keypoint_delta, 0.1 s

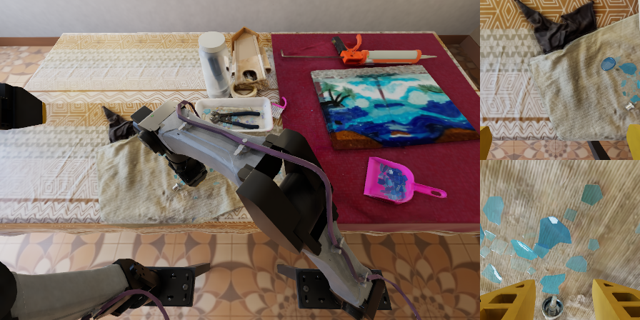R -146 510 211, -4 100 3, 71 5 -70, 35. L -390 248 211, -1 89 46, 100 1 0, 93. Camera 552, -1 89 45, 100 1 0

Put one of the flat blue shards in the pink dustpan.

R502520498511503490506498497 L500500500
